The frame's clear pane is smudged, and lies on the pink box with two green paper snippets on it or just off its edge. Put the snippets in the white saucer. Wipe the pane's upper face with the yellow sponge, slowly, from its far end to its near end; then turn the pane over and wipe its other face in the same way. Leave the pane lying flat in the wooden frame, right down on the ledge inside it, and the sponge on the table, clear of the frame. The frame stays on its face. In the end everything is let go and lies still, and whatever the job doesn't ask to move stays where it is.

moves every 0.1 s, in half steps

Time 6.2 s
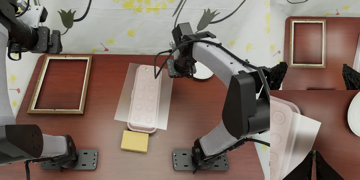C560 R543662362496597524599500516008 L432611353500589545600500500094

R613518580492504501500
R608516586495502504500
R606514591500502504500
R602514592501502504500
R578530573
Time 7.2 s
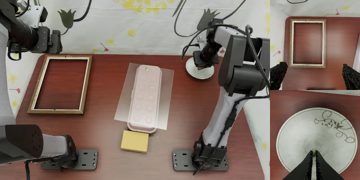C560 R578679385499599516600500506008 L432611353500589545600500500094

R509506531510498505500
R505502524508498504500
R502500518506498504500
R501498519506498504500
R502498516506500504500
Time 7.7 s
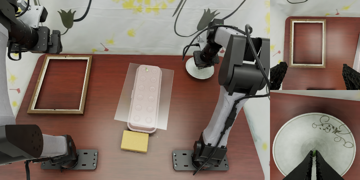C560 R579680387499598518600500507008 L432611353500589545600500500094

R502496516506500504500
R502496516506500504500
R500494513
R499496509
hold
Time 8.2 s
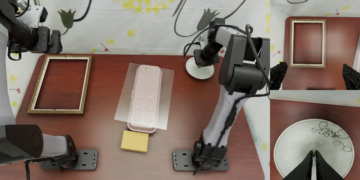C560 R579680389497598520600501507008 L432611353500589545600500500094

hold
hold
hold
hold
R502478499500500500530
R502456499500500500530
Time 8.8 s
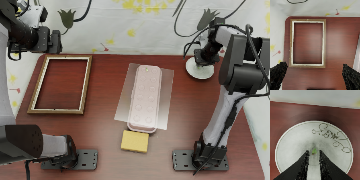C560 R579678390497598522600501507028 L432611353500589545600500500094

R479412491497498499517
R455376476494496500500
R404386452492492501500
R359400437494488500500
R331428424491488499500
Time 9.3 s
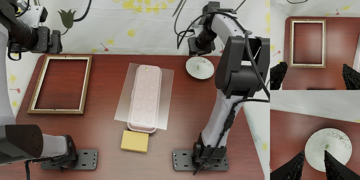C560 R564662392494597525599502516037 L432611353500589545600500500094

R332454419490492497500
R345478416486498497500
R357484419487500494500
R363478425491502493500
R367472430495502493500
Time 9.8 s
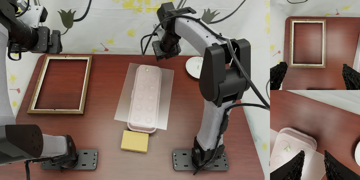C560 R526659381490597520596504529037 L432611353500589545600500500094

R398468444497504492500
R430468460499508492500
R478482474497512491500
R511498479494514489500
R525508480493512488500
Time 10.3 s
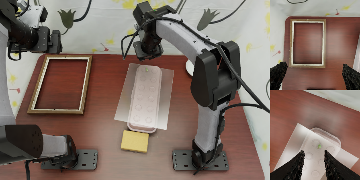C560 R510653377487597522595505532037 L432611353500589545600500500094

R525508480493510488500
R523508483493508488500
R523508481493508488500
R520508484494506489500
R515506488495504493500
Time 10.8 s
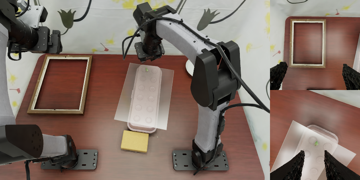C560 R513654376492597521596502528037 L432611353500589545600500500094

R510504492
R504504494
R500504496
R499502498
R501502497
hold
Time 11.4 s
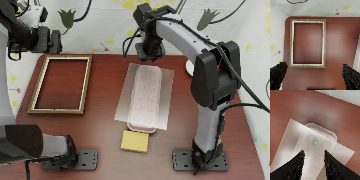C560 R514654375493598520596501528037 L432611353500589545600500500094

hold
hold
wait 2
R498512501
R499526503
R498538505
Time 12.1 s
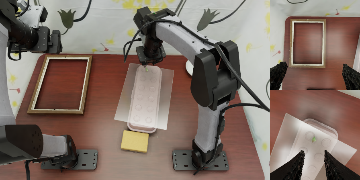C560 R515658373495599516596500528037 L432611353500589545600500500094

R495536515506500504500
R489530523510500505500
R489524528511498507500
R487520528511498507500
R489518528510498505500
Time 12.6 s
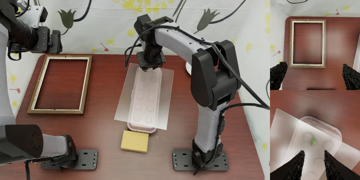C560 R516664372496599516596500527037 L432611353500589545600500500094

R490514525508500505500
R489516523508500505500
R491520521508500504500
R492520520506498504500
R491516521506498504500
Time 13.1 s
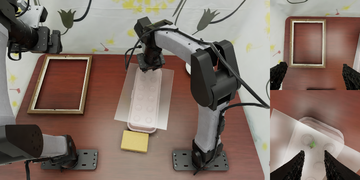C560 R515667373495598517596500527037 L432611353500589545600500500094

R491514522506498504500
R491512521506500504500
R492510518506500504500
R492508518506500504500
R492506518506498504500
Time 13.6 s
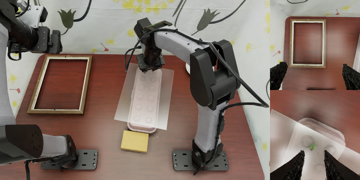C560 R515668373495598517596500527037 L432611353500589545600500500094

R492504518506498504500
R493504515
R495504510
R496502506
hold
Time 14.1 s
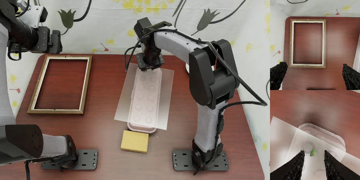C560 R515668375494598519596501527037 L432611353500589545600500500094

hold
hold
hold
R500498500500500500495
R500500500500500500495
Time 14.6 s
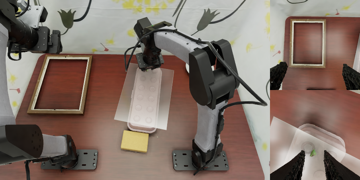C560 R514668375494598520596501528034 L432611353500589545600500500094

R500498500500500500492
R500498500500500500492
R500500500500500500492
R500500500500500500492
R500500500500500500492
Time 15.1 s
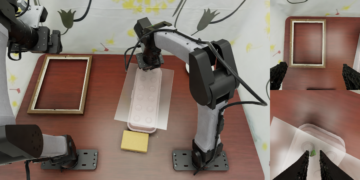C560 R514668375494598520596501528019 L432611353500589545600500500094

R500498500500500500492
R500500500500500500492
R500500500500500500493
R500500500500500500495
R500500500500500500495
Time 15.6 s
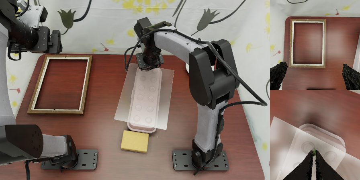C560 R514668375494598520596501528006 L432611353500589545600500500094

R500498500500500500495
R500500500500502500495
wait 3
R502478499500502500506
R504456499
R555450505500506500500
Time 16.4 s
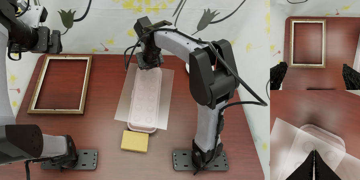C560 R514667376493598520596501528004 L432611353500589545600500500094

R606452510500512500500
R654470507497516499500
R668478500500514500500
R662486494500508500500
R652492497503506501500
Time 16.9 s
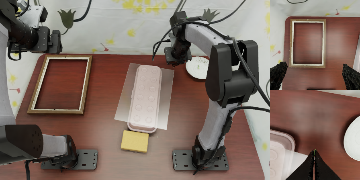C560 R548667380498598517599500511004 L432611353500589545600500500094

R645494506505504502500
R643496511508504504500
R614512515510498503500
R587534515509494501500
R550554514505492502500
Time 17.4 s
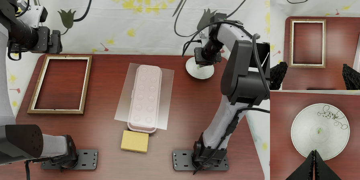C560 R577670381500598519600500502004 L432611353500589545600500500094

R528568511503490503500
R514554510503490503500
R509536512505492502500
R507516512507494502500
R499508509505496502500
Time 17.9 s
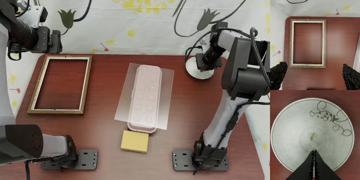C560 R580679382499598519600500505004 L432611353500589545600500500094

R495506504
R494506500
R494506500
R494506500
R496504500
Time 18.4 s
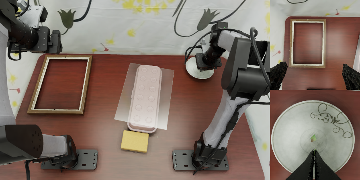C560 R580679382498598520600501506004 L432611353500589545600500500094

R497504497
hold
hold
hold
hold
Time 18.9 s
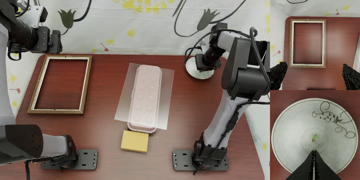C560 R579680382497598520600502507004 L432611353500589545600500500094

R501498502502500499540
R501498502502500499540
R500498500499500498540
R500496500499500498540
R500496500500500500537
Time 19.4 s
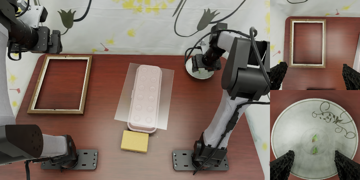C560 R579680382497598520600502507078 L432611353500589545600500500094

R500496500500500500517
hold
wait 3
R498476501
R496454500
R487406499507492502500
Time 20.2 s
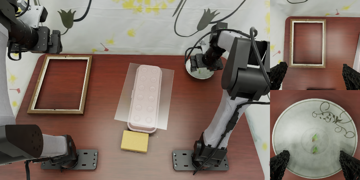C560 R579679382497598519600502507088 L432611353500589545600500500094

R479362495512486504500
R470374498528466511500
R463404505542450516500
R457454505549436516500
R460492508552432515500
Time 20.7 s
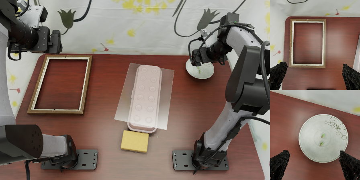C560 R574665381484593533595506530088 L432611353500589545600500500094

R461492523563428509500
R463474533574428505500
R463454533585428499500
R464442530590428495500
R465438521593430491500 L520508497498510501500
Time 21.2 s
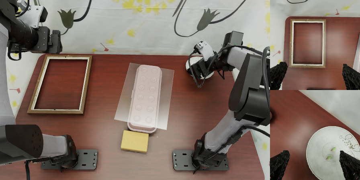C560 R567668379462578550576495565088 L432611353500589545600500500094

R464438513593432487500 L540518494498520501500
R462436501594434484500 L584538480494542502500
R460430496595436480500 L620552466495560504500
R460428485596438477500 L635556450498574505500
R459426477597440475500 L634558442501578504500
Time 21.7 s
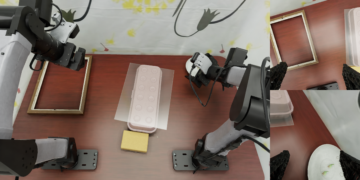C560 R561664373446555564548457577088 L452621345512593535594501467094

R459428464597442473500 L623562429501578504500
R456430456598444472500 L618564420501580502500
R455432446598446470500 L607568409501582502500
R452436439599448468500 L597570400500582500500
R451436431598450466500 L582574389500584500500
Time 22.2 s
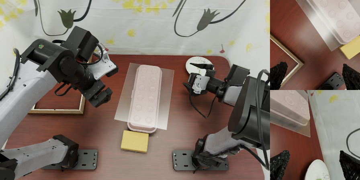C560 R553660361433532567518419556088 L475637325523595521563502422094

R451440424598452466500 L570576383500584500500
R449456421598454464500 L553580378500586500500
R448476417596454465500 L542584376497586499500
R456506438574464470500 L534600389499568498500
R468532461556474477500 L531614405499552496500
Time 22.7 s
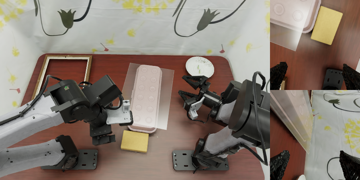C560 R545661346422515561495402517088 L482657298525597503512500401094

R477530479539482484500 L528600436500528494500
R484514487531488486500 L528574466503508490500
R489488493529492487500 L530532493504496488500
R491484493523492492500 L523510504506494487500
R490488491513492495500 L516500509505494492500
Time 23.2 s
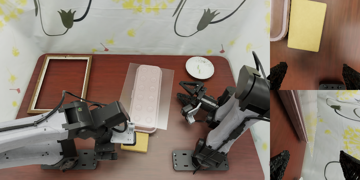C560 R544666345421512560488401504088 L485669291528596500502499400094

R490492489508494499500 L507502506503496497500
R490494489504494500500 L500504504
R490494489503494501500 L497504503
R490496491 L496504501
R493496494 L496504501
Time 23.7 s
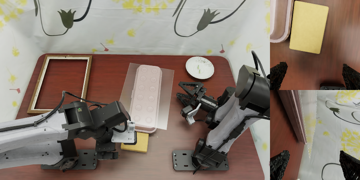C560 R543666344420511559487401501088 L486669292529596501503500400094

R494496496
hold
hold
hold
hold
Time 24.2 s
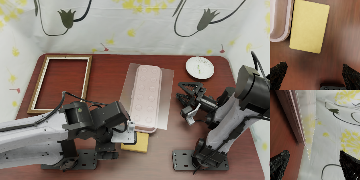C560 R543665344419511558488401501088 L486670292528596501504500400094

hold
hold
hold
R498504501498498501481 L499516498
R494504500498498501481 L499532498
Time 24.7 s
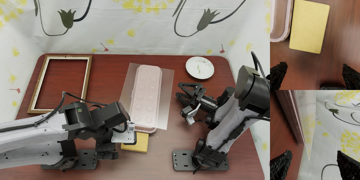C560 R543665344419511557488401501075 L485671292528596501504500400094

R482508498498492501490 L499548496
R473512497498488501500 L504554499
R469512497498486501500 L513544500
R470514498496486501500 L520534503
R470508500498488501500 L532516499
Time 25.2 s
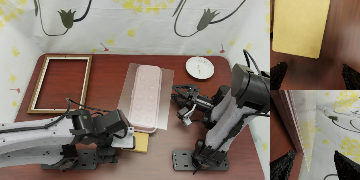C560 R536666342414511549488401501070 L485680290527596500503500400094

R474508503498488501500 L538506494
R481506505497490499500 L539502484
R488506509499494498500 L538498482
R496506512 L539494479500494496500
R500508511 L542490480502492495500
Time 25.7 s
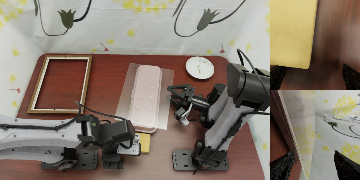C560 R532666340410511543489401501070 L489682286527596500500499400094

R504508511 L544488481502492495500
R505508513 L549484482502492495500
R505508513 L546482487502492493500
R505508513 L543482490502492493500
R504508511 L527484503502494493500
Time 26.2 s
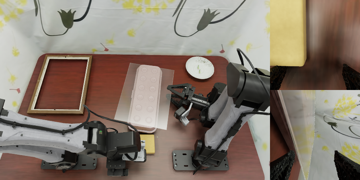C560 R532665341410511543488401499070 L493683281527596500502500400094

R502510506 L515486512502494493500
R501508504 L513486523501496485500
R501506504 L512484532502498476500
R501504504 L510490533502500476500
L506496523501504480500
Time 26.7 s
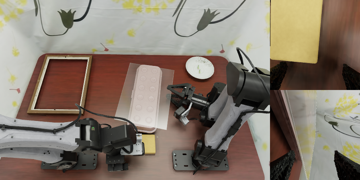C560 R532666342411511543488401501070 L494681286536593504507502400094

L511496507498508488500
L513494500497508491500
L511494496497508492500
L509494497496506495500
L508496497497506497500
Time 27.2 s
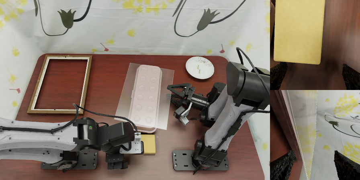C560 R532667342411511544488401501070 L494681286539592504505502400094

L508496497497504497500
L508496497
L506496498
L504498499
hold
